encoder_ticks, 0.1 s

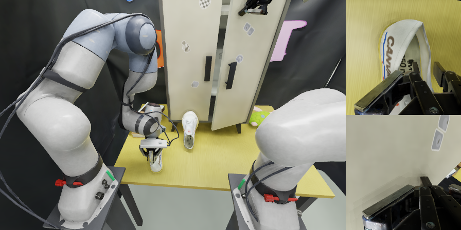R joints 40 -59 -32 -146 -5 139 -99, 441 -245 751, 59 50 -63, -68 -12 -73, 1. L joints -31 48 2 -143 -12 177 -31, 279 172 50, -22 13 -97, -21 96 18, 28. Camera -295 -56 815, 79 11 -60, 10 -99 -5
2498,1381,1679,386,1993,3627,922,1,1690,2597,2067,416,1915,4066,1690,28

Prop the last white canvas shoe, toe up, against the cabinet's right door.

2527,1434,1667,430,2005,3634,930,0,1691,2601,2065,417,1913,4070,1688,28
